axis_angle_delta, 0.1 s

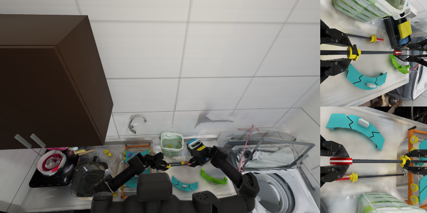R 393 -311 132, -3 44 -90, 100 8 0, 16. L 377 -106 121, 4 -72 -70, -100 -6 0, 29. Camera -107 -14 1352, 70 -3 -72, -1 -100 3

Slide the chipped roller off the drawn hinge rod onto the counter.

right position: 0.4 -4.5 -0.1; rotation: -0.61 0.26 -0.75 0.9; gripper: 0.0
left position: -0.2 5.2 -0.2; rotation: 0.64 -0.29 0.71 0.4; gripper: 0.0
